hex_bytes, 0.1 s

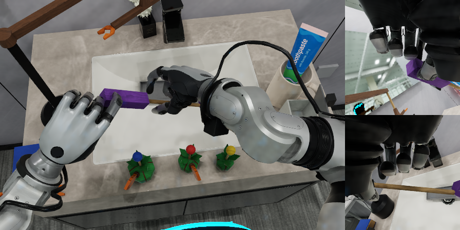R -33 442 243, -61 78 -14, 27 3 -96, 32, tips -11 -75 149, -12 -121 147, 6 -80 107, 19 -83 99, 33 -86 91. L -95 401 220, 37 38 85, 54 -83 14, 21, tips -5 78 146, -8 113 144, 7 78 106, 19 80 98, 33 85 91. Camera 669, 0 90 44, 100 0 0

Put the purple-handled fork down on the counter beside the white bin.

8008008008008008009DB800800800800800800800800800800800800800800800800800800800800800F60800800800800800800800800800800800800800800800
